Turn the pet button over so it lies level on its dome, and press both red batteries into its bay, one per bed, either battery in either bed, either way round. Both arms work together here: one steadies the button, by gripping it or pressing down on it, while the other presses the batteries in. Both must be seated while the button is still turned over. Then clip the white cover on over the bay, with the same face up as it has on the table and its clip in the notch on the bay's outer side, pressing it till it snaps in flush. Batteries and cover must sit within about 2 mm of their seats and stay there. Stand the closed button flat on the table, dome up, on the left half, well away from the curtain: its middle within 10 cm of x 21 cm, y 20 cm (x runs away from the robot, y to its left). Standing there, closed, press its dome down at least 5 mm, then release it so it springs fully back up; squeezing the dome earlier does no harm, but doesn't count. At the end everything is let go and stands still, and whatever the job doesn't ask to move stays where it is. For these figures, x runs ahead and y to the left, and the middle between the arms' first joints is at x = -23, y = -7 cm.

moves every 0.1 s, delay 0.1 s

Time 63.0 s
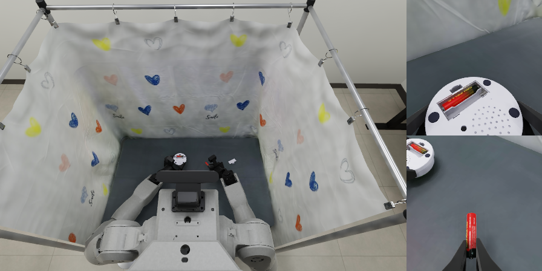C559 R512830393446564554575507566009e578806262 L472840407562525575577497437085e391798273

R472492518497481499492
R471491518496481499492
R471491519496481499492e517489563
R469491520496480499492e513486566
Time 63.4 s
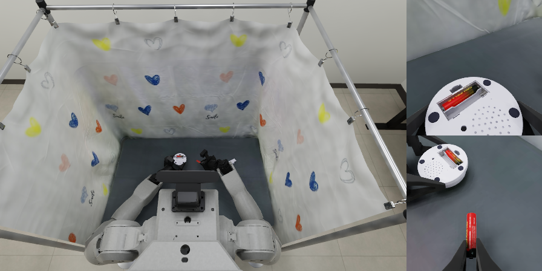C559 R502829397436567538559511580009e583804279 L472840407562525575577497437085e391798273

R467491521497478499492e508484569
R464490521496477499492e502482572
R460488522496475499492e495479575
R471489518497482500492e494483557
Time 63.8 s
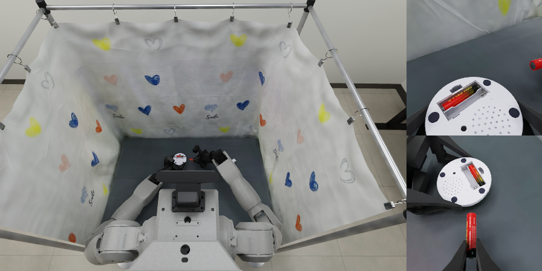C559 R491829400430569518539516591009e585800298 L472840407562525575577497437085e391798273

R469489519497481500492e489481560
R467489520497479499492e483478562
R475490515498485500492e486484544
R475490515498486500492e483484542
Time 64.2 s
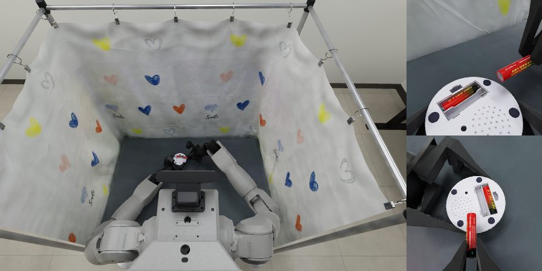C559 R482827404428570498518521596009e582794315 L472840407562525575577497437085e391798273

R477491514498487500492
R479492513499489500492
R486492509500493500492
R493500504
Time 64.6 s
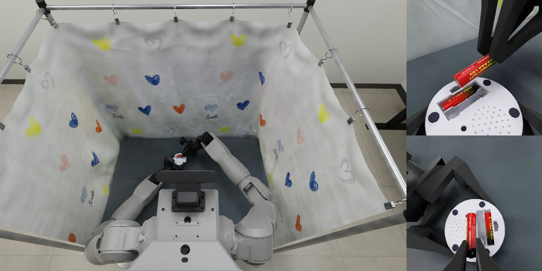C559 R474825409429569486503523597009e576789327 L472840407562525575577497437085e391798273

R498507500
R500513497
R500512496
R499509497
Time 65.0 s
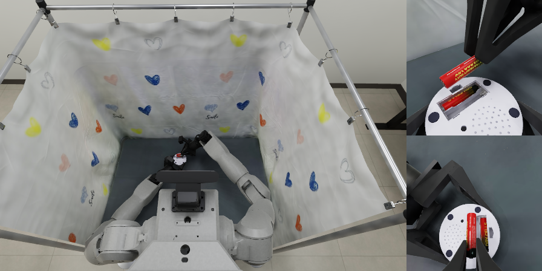C559 R474828409430570485503524597009e574789329 L472840407562525575577497437085e391798273

R499507499
R499508499
R498507498
R497504497
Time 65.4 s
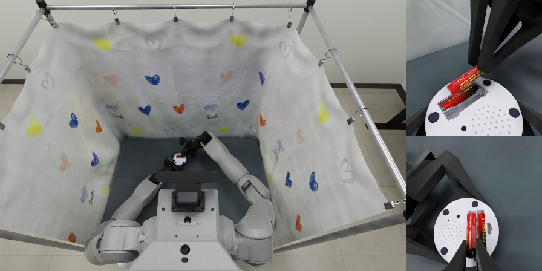C559 R475831410430570486503523597009e574789328 L472840407562525575577497437085e391798273

R497502497
R498500498
R498500498
R498500498
hold
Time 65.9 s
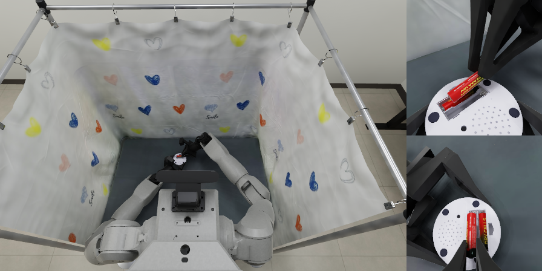C559 R474832409430570485503523597009e574790328 L472840407562525575577497437085e391798273

hold
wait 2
R500502500
R500505499501501499492
R500507499
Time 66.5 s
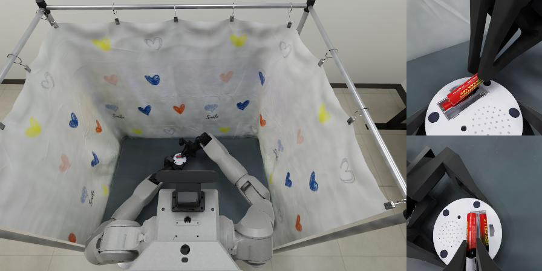C559 R474833409430570487504522597009e573790327 L472840407562525575577497437085e391798273

R500509498
R500506499
R500506501
R500507501
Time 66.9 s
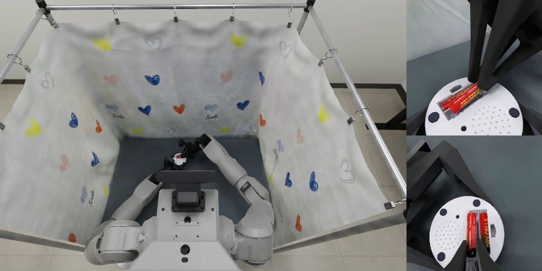C559 R474835409430570487504522597009e573790327 L472840407562525575577497437085e391798273

R500507500
R500504499
hold
hold
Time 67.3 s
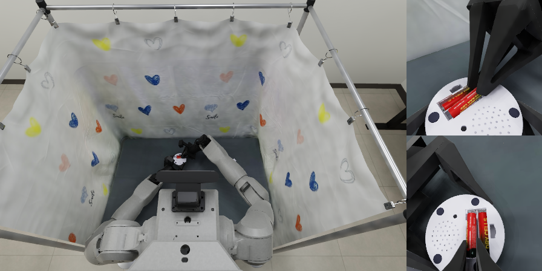C559 R474836408430570487504522597009e572791327 L472840407562525575577497437085e391798273

hold
R498500502
R495499503
R495498502
R495498501
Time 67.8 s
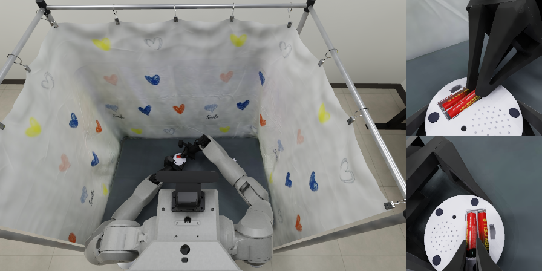C559 R473837408430570486504523597009e572791327 L472840407562525575578497437085e391798273

R497499500500500500514
R498499500500500500506
R498499500
hold
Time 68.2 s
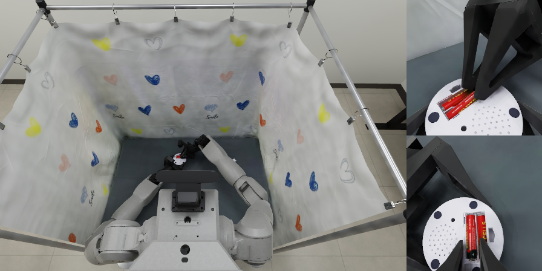C559 R472837409430570487504522597016e571791327 L472840407561525575578497437085e391798273

hold
hold
R502490501
R504482502
R502488501500500501486
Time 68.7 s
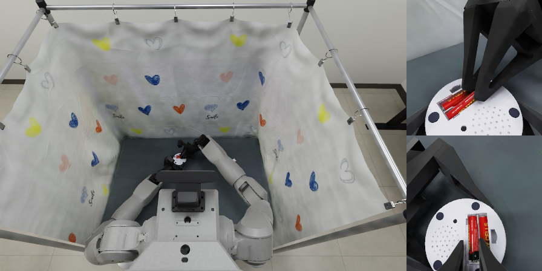C559 R471834408430570486503523597009e571791327 L472840407562525575578497437085e391798273

R501498500500500501486
R502509500
R501511500
R501510500
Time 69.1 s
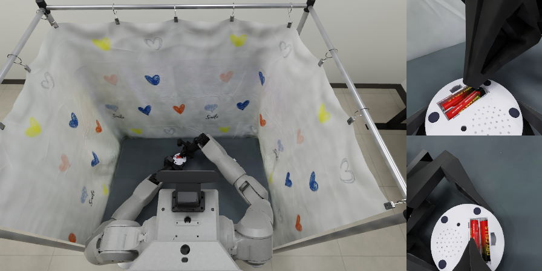C559 R472834409430570486503523597000e572790328 L472840407562525575578497437085e391798273

R502508500
R501508500
R501507499
R501509499
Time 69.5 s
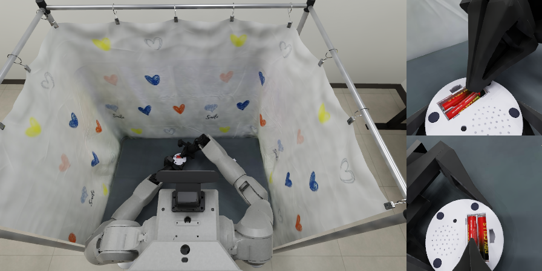C559 R472836409430570486503523597000e571791327 L472840407562525575578497437085e391798273

R502511498
R502511498
R502509498
R502506498
